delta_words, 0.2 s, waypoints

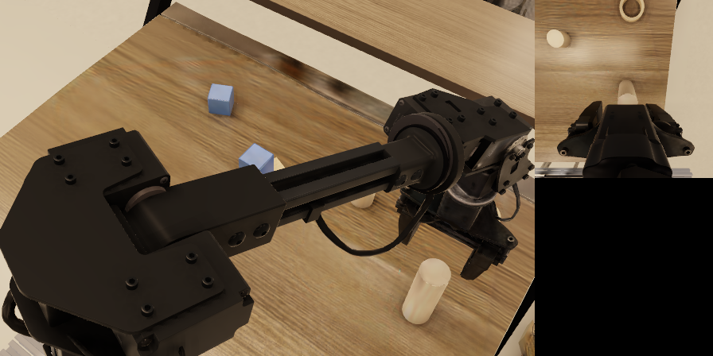R 155 467 262, 2 100 1, 82 -1 -58, 51. Camera 599, 0 81 58, 100 0 0

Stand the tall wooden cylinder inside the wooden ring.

R right 1 down 5 tipaway 0
